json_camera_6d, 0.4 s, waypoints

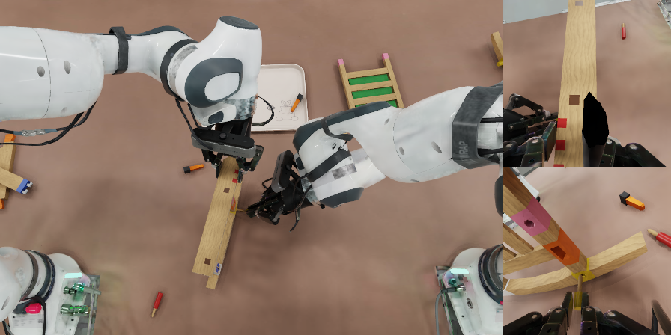R 5 112 1022, -76 36 54, 18 -69 71, 11. L -51 16 901, -9 76 65, -97 -20 11, 44. Camera 1034, -2 -35 -94
{"right": {"position": [0.005, 0.112, 1.022], "rotation": [-0.625, -0.634, -0.455, 0.181, -0.685, 0.706], "gripper": 0.011}, "left": {"position": [-0.051, 0.016, 0.901], "rotation": [-0.212, 0.620, -0.755, -0.973, -0.204, 0.106], "gripper": 0.044}}

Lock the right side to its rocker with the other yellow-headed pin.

{"right": {"position": [-0.004, 0.110, 1.028], "rotation": [-0.635, -0.635, -0.440, 0.193, -0.682, 0.706], "gripper": 0.000}, "left": {"position": [-0.051, 0.016, 0.901], "rotation": [-0.212, 0.620, -0.755, -0.973, -0.204, 0.106], "gripper": 0.004}}
